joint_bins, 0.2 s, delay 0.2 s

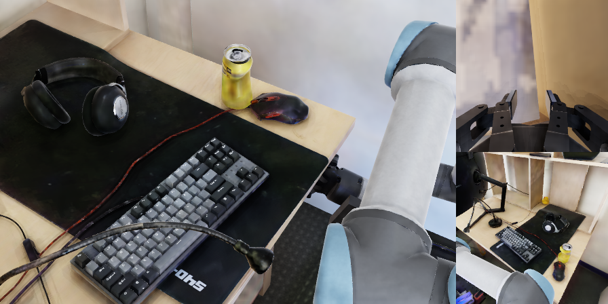R joints -263 -5 79 -1 -21 19, 414 -361 -82, 91 22 34, -33 -9 94, 38. Camera 88 448 852, 35 -60 -72, -86 -50 0

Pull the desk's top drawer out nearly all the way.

132 131 122 142 129 116 114
